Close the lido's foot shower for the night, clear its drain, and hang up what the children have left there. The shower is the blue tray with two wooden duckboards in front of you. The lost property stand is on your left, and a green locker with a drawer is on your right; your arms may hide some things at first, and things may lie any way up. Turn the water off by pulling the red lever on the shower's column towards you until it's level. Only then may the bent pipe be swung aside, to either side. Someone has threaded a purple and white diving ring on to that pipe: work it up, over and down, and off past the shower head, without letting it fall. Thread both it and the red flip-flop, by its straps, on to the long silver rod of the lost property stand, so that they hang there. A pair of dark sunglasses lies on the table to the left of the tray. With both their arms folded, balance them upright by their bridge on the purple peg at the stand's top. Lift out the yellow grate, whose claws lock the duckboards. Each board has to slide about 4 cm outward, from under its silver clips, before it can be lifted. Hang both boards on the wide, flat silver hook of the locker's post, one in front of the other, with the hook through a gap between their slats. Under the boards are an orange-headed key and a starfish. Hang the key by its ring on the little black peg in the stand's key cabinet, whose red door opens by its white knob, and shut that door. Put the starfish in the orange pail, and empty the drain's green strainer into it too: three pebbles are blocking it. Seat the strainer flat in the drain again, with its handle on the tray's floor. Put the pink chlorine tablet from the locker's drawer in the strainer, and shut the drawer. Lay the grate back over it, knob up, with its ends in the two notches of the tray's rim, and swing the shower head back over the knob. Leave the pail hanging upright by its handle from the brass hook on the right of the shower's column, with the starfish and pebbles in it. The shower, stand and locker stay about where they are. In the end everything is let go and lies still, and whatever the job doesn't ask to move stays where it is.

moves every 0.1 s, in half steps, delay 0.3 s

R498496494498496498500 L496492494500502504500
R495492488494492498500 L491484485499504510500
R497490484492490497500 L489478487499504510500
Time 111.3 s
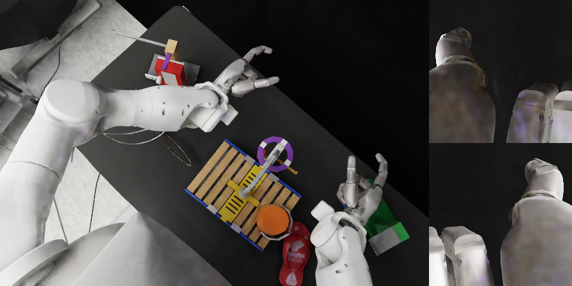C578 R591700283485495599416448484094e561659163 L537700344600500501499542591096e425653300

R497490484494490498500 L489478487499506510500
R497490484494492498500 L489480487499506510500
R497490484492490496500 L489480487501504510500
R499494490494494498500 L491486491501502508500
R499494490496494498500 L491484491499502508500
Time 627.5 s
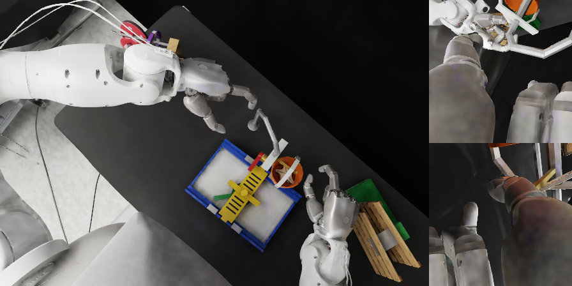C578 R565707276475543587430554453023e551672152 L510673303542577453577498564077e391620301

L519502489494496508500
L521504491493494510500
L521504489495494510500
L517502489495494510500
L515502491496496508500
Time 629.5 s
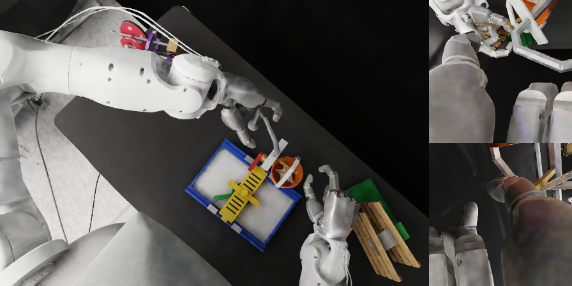C578 R565707276475543587430554453023e551672152 L524675297531578446563525574078e410616305

L506502496498498504500
L506502496
L504500496
Le506488498
Le504488498
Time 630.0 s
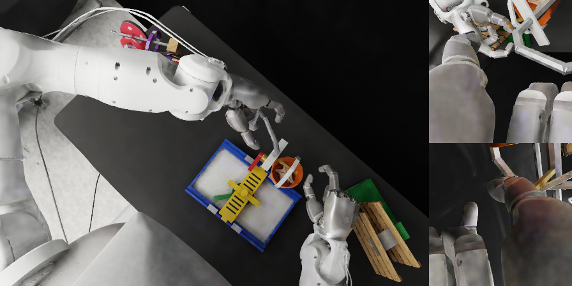C578 R565707276475543587430554453023e551672152 L526675296530578446561528574078e412615305

hold
hold
hold
hold
hold
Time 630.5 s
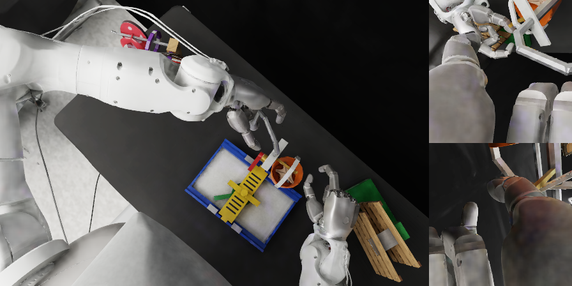C578 R565707276475543587430554453023e551672152 L526675296530578446561529574078e413614305

L500512500
L502524500
L500530500
L500524500
L496522500500502502500
L494526500500504504500
L494518500
L486504499500508506500
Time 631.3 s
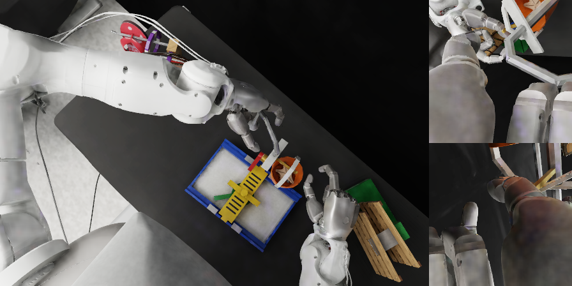C578 R565707276475543587430554453023e551672152 L526681296529578445561529574078e414615306

L476498502497514512500
L478496505497512510500
L476494500499512510500
L474494496501516512500
L474494496499516514500
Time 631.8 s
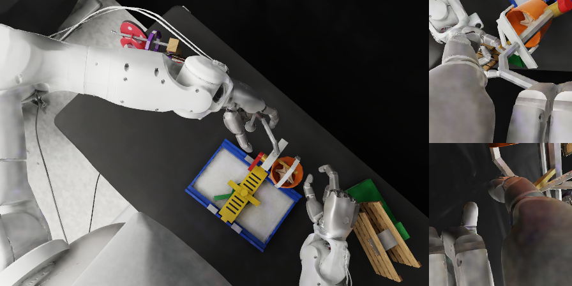C578 R565707276475543587430554453023e551672152 L522683296519579442565535568078e415615306

L480494497499512510500
L480494493499514510500
L477494489499518514500
L477494489501518514500
L486498493501510508500
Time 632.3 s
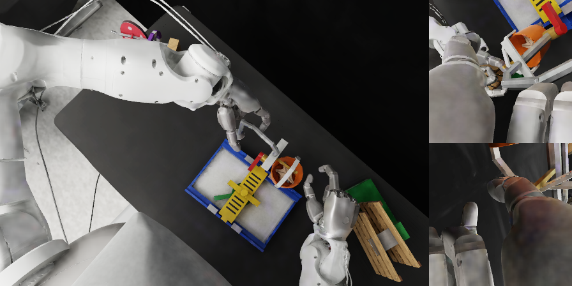C578 R565707276475543587430554453023e551672152 L516682295502580440569542558078e415612305

L491498487502506506500
L487498479501508508500
L485496477501508510500
L489496483501504508500
L493498480
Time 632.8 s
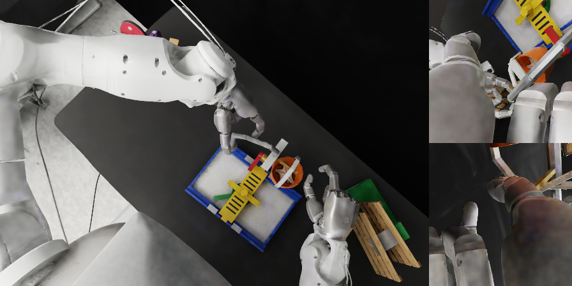C578 R565707276475543587430554453023e551672152 L511681291488580442571548551078e416610305

L496500474502500504500
L496500476502498504500e504486496
L497498478
L501498482502498502500
L501498482
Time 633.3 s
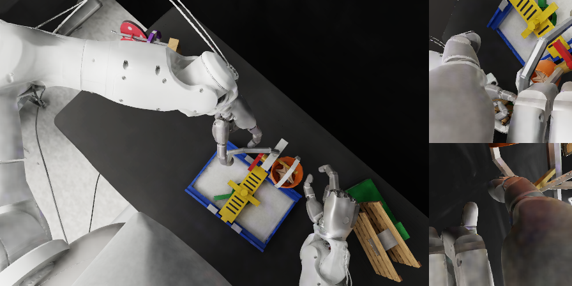C578 R565707276475543587430554453023e551672152 L509681285483580443569551551078e417608304

L501498482502498502500
L503500484
L503500486502498502500
L503498486e512476493
L501498490e512474493
